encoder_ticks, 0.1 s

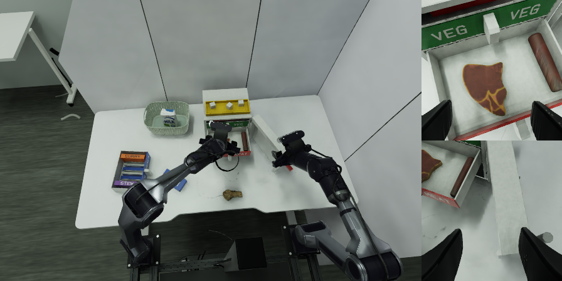R joints 7 59 -44 13 39 -21, 280 -235 232, 63 24 -74, 36 -93 0, 51. L joints -52 108 -88 22 47 -41, 352 -27 182, 53 -20 -83, -35 -94 0, 71. Camera -99 32 1038, 48 -1 -88, -7 -100 -2
2127,2722,1547,2196,2494,1807,51,1452,3273,1046,2301,2581,1577,71

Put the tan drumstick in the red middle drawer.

2127,2722,1547,2196,2494,1807,50,1435,3167,1231,2199,2465,1790,70
